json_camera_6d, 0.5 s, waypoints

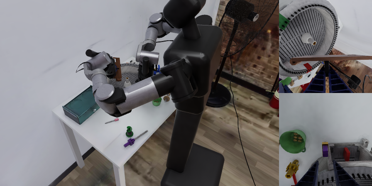R 28 -2 1339, -1 71 70, -96 20 -21, 30. L -145 -149 1297, 18 -2 98, -10 -99 0, 8. Camera 1044, 1 -72 -70
{"right": {"position": [0.028, -0.002, 1.339], "rotation": [0.291, 0.672, -0.681, -0.957, 0.197, -0.215], "gripper": 0.030}, "left": {"position": [-0.145, -0.149, 1.297], "rotation": [-0.978, 0.103, 0.183, -0.105, -0.995, 0.002], "gripper": 0.008}}

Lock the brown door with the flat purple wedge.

{"right": {"position": [0.028, 0.030, 1.368], "rotation": [0.263, 0.674, -0.690, -0.965, 0.183, -0.190], "gripper": 0.029}, "left": {"position": [-0.145, -0.149, 1.297], "rotation": [-0.978, 0.103, 0.183, -0.105, -0.995, 0.001], "gripper": 0.000}}
